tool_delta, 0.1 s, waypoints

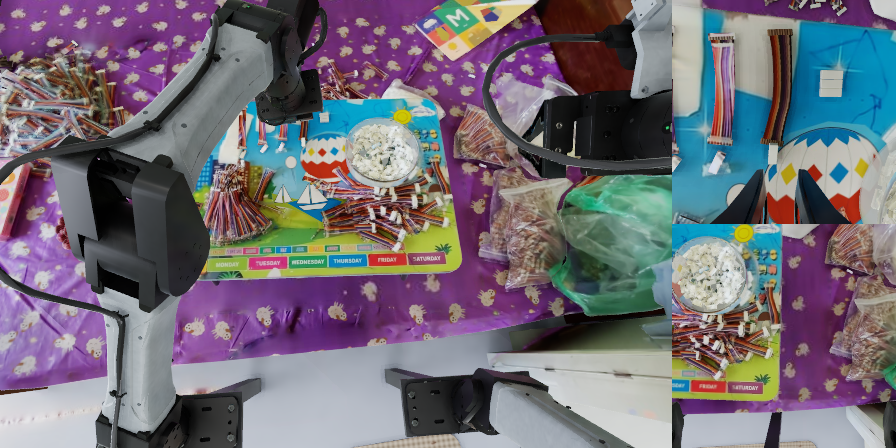R 256 311 204, -5 89 46, 100 1 7, 98. L -51 532 395, 10 95 28, 98 -14 12, 17. Camera 612, 3 94 34, 100 -3 0

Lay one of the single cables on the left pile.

R500500500 L466425462509491467510
